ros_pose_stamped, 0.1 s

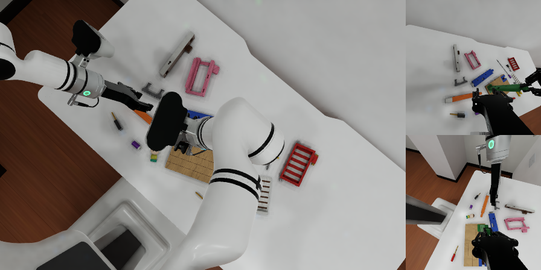R 342 87 202, -16 35 -92, 91 41 0, 12. L 341 221 164, 34 -37 -87, -7 -93 36, 49. Camera 319 -14 843, 9 9 -99, 68 -73 0
right_pose: {position: {x: 0.3425, y: 0.0873, z: 0.2024}, orientation: {x: -0.533, y: -0.823, z: -0.106, w: 0.166}}
right_gripper: {position: 0.0119}
left_pose: {position: {x: 0.3408, y: 0.2212, z: 0.1636}, orientation: {x: 0.967, y: -0.001, z: 0.174, w: 0.189}}
left_gripper: {position: 0.0490}

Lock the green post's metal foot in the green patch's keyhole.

right_pose: {position: {x: 0.3425, y: 0.0873, z: 0.1994}, orientation: {x: -0.533, y: -0.823, z: -0.106, w: 0.166}}
right_gripper: {position: 0.0000}
left_pose: {position: {x: 0.3406, y: 0.2212, z: 0.1635}, orientation: {x: 0.967, y: -0.001, z: 0.173, w: 0.189}}
left_gripper: {position: 0.0495}
